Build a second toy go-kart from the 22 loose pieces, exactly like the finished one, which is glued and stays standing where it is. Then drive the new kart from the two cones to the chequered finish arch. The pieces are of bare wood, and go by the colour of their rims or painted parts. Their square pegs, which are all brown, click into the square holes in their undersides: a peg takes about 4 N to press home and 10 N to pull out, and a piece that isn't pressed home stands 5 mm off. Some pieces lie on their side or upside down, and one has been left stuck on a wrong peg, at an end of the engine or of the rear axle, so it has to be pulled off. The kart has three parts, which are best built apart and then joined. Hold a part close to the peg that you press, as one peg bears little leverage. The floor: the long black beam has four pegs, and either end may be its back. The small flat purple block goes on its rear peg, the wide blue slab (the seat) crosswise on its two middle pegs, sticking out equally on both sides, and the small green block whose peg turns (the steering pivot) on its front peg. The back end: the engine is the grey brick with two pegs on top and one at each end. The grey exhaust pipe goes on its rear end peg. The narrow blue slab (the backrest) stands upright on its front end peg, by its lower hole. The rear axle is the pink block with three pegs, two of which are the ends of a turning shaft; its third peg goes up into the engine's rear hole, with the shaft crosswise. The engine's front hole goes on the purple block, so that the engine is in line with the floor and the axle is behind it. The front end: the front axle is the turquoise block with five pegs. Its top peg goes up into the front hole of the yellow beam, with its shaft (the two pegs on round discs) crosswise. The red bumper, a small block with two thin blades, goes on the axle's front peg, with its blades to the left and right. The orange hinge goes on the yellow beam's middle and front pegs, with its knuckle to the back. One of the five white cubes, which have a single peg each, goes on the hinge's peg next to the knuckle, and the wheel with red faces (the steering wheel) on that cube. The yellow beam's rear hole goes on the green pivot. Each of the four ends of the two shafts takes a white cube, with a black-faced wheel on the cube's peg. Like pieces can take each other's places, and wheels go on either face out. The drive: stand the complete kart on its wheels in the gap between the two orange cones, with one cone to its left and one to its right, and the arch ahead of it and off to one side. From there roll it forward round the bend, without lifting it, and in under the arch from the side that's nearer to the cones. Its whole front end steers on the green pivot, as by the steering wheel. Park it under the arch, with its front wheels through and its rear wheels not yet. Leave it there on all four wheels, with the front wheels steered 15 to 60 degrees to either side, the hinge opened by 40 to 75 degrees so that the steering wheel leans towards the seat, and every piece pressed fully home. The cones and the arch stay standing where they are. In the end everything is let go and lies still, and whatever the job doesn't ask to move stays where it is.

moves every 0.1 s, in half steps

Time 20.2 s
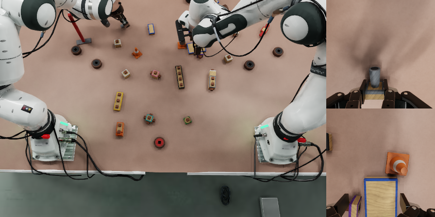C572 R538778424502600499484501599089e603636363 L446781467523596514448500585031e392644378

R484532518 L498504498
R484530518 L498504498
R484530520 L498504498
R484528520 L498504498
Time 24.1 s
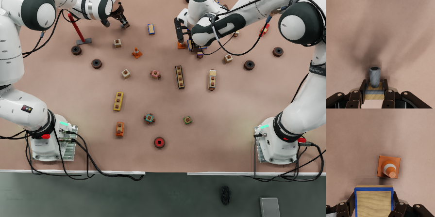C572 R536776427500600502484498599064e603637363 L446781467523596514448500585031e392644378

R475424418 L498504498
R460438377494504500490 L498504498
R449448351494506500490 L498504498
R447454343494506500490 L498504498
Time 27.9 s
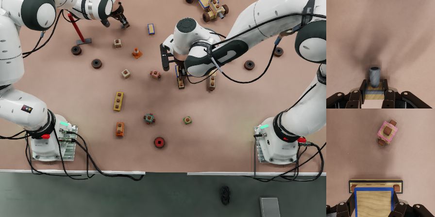C572 R518768384499600499488501599064e600626346 L446781467523596514448500585031e392644378

R506498498 L498504498
R506500498 L498504498
R506500498 L498504498
R504500498 L498504498
L498504498
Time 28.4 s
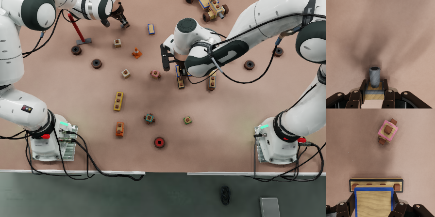C572 R519768384499600499488501599064e601626345 L446781467523596514448500585031e392644378

L498504498
L498504498
L498504498
R486504498 L498504498
R474508496 L498504498
R462514495 L498504498
R450518495500500498490 L498504498
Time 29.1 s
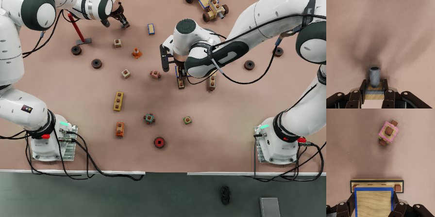C572 R518768383499600500488500599064e600626345 L446781467523596514448500585031e392644378

R454530497 L498504498
R462544501 L498504498
R472550505 L498504498
R478548508 L498504498
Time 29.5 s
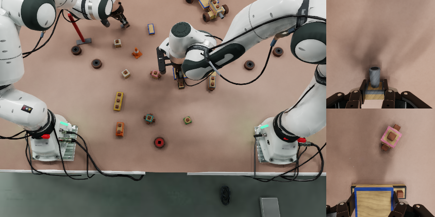C572 R516770382501600500488500599064e598628346 L446781467523596514448500585031e392644378

R478542508 L498504498
R476534506 L498504498
R474528506 L498504498
R474524504 L498504498
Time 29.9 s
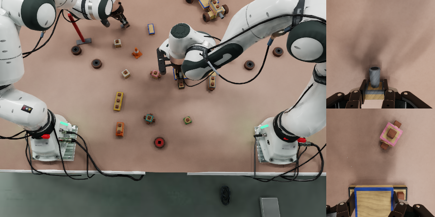C572 R516773383502600500488500599064e597629348 L446781467523596514448500585031e392644378

R474524504 L498504498
R474524504 L498504498
R474524504 L498504498
R474524504 L498504498
R474524504 L498504498
R474524504 L498504498
R478522504 L498504498
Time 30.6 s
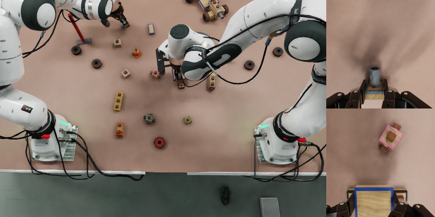C572 R514775383501600500488500599064e595631349 L446781467523596514448500585031e392644378

R484518504 L498504498
R492510502 L498504498
L498504498
R502496500 L498504498
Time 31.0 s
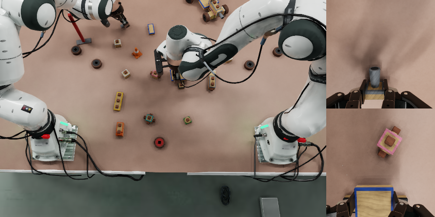C572 R512777383500600499488501599064e594633351 L446781467523596514448500585031e392644378

R504494500 L498504498
R504494498 L498504498
R504496498 L498504498
R504496498 L498504498
R506496500 L498504498
R506498500 L498504498
R506498500 L498504498
R506498500 L498504498
R506500500 L498504498
R504500498 L498504498
R504500498 L498504498
R504502498 L498504498
L498504498
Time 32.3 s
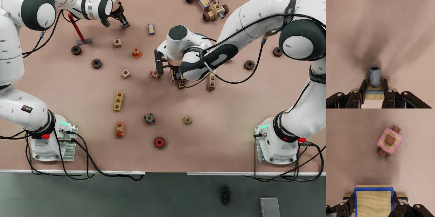C572 R513777383500600499488501599064e594633351 L446781467523596514448500585031e392644378

L498504498
R500502500 L498504498
R498502500 L498504498
R498504500 L498504498
R498504500 L498504498
R498506500 L498504498
R498508500 L498504498
R498510500 L498504498
R498510500 L498504498
R500510498 L498504498
R500510498 L498504498
R500510498 L498504498
R500510498 L498504498
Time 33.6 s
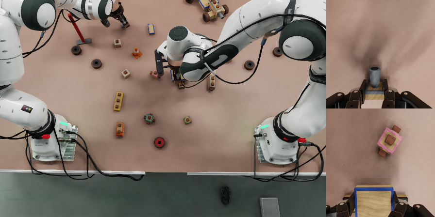C572 R513778383500600500488500599064e594633351 L446781467523596514448500585031e392644378

R500510500 L498504496
R498508500 L498504498
R494504500 L498504498
R492502500 L498504498
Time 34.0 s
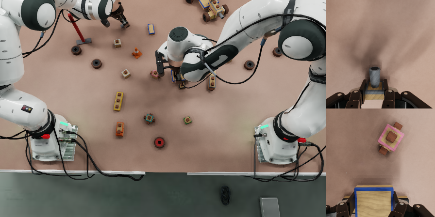C572 R514779383500600500488500599064e593633351 L446781467523596514448500585031e392644378

R492502502 L498504498
R492500502 L498504496
R494500502 L498504498
R494500502 L498504498
R494500502 L498504496
R496500500 L498504498
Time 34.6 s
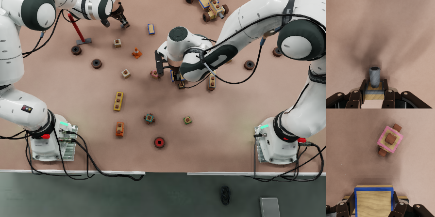C572 R513779383500600500488500599064e593633351 L446781467523596514448500585031e392644378

L498504498
L498504498
L498504496
L498504498
R502504498 L498504498
R502508498 L498504498
R502512498 L498504498
R502516498 L498504498
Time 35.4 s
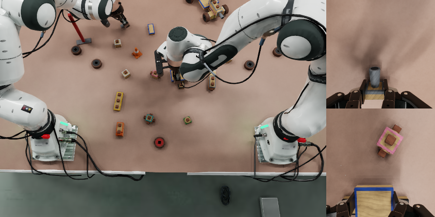C572 R513779383500600500488500599064e593633351 L446781467523596514448500585031e392644378

R502520498 L498504498
R502526498 L498504498
R502530498 L498504498
R502532498 L498504498
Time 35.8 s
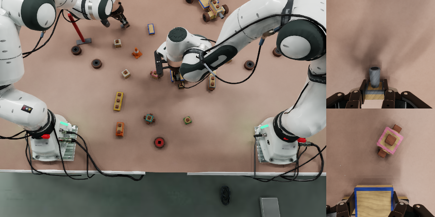C572 R513779383500600500487500599064e593634352 L446781467523596514448500585031e392644378

R502532498 L498504498
R502530498 L498504496
R502528498 L498504498
R502526498 L498504496
R502526498 L498504498
R502526498 L498504498
R502526498 L498504498
R502526498 L498504496
R502526498 L498504498
R502528498 L498504498
R502528498 L498504496
R502528498 L498504498
R502528498 L498504498
R502530498 L498504498
R502530498 L498504496
R502530498 L498504496
R502530498 L498504496
R502530498 L498504498
R504530498 L498504496
R504530498 L498504498
R504530498 L498504498
R504530498 L498504498
R504530498 L498504498
R504530498 L498504498
R504530498 L498504496
R504532498 L498504496
R504532498 L498504496
R504532498 L498504496
R504532498 L498504496
R504532498 L498504498
R504534498 L498504498
R504534498 L498504496
R504534498 L498504496
R504534498 L498504496
R504534498 L498504496
R504534498 L498504498
R504534498 L498504496
R504534498 L498504496
R504534498 L498504496
R504534498 L498504496
R504522498 L498484496
R504510498 L498466496
R504504498 L496450498508512516490
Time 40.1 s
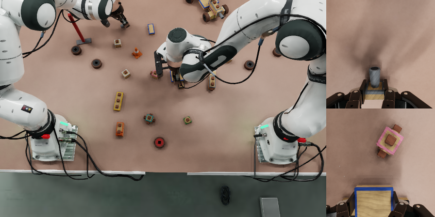C572 R512780383500600500488500599064e592634352 L446781467522596514448500586031e393644377

R504498498 L496432498517522530490
R504498498498500500514 L496428498525536548490
R504498498498500500514 L498428492529542559490
R504498498498500500514 L494436486527546568490
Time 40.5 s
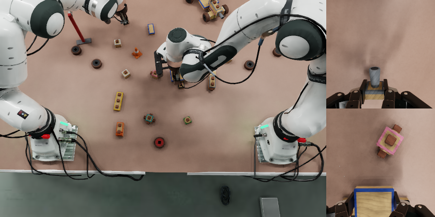C572 R512780383500600500488500599073e592634352 L447776468504597524470478593031e401642371

R504498498498500500510 L488446486525546572490
R504482498 L482452492521544576490
R504464498 L478454500521542578490
R510438502502492500500 L482460510519538578490e583526440
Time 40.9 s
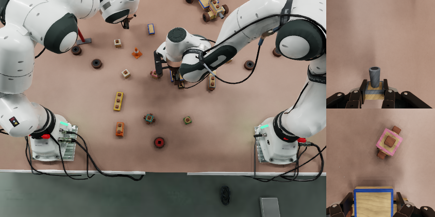C572 R512779384500600501487499599078e593633351 L447771464478591536507465593031e413642361

R520414504506482500500 L488466518517536578490e587544448
R538412509516464498500 L490478524515536582490
R558422511524450498500 L493486530514538586490
R578444513532438493489 L491490534512536588490
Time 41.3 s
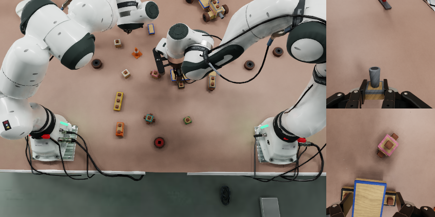C572 R513769386499600509470492595078e597628347 L446771462453575546540471587031e425649354

R586460514536432491489 L491490538510532588490
R586470518538430487490 L493486540507526582490
R584474520538428485500 L495482540507522574490
R580474521540428481500 L499484540507518560490
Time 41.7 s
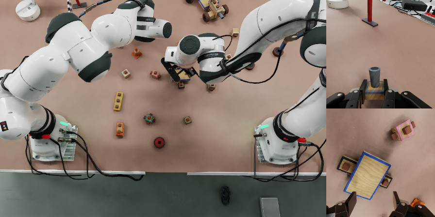C572 R523767390500596528438478575067e602624341 L445776462436555553560492580031e434662352

R576472517540428479500 L499486538509514548490
R572470515540430475500 L499486536511508532490
R570468515538434473500 L499482534510504520490
R570466515537438469500 L501476532510502512490
